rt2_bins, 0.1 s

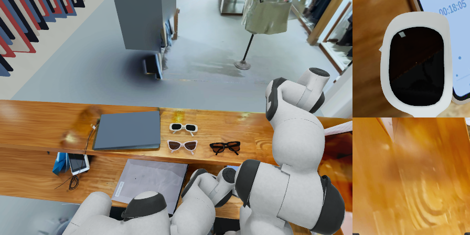R 492 -503 413, -1 0 -100, -97 25 1, 78. L 266 -254 69, 13 -6 -99, -41 -91 0, 48. Camera -68 -27 1091, 62 4 -78, 7 -100 0

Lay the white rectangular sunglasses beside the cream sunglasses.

0 128 128 128 128 128 128 0 128 128 127 128 128 129 112
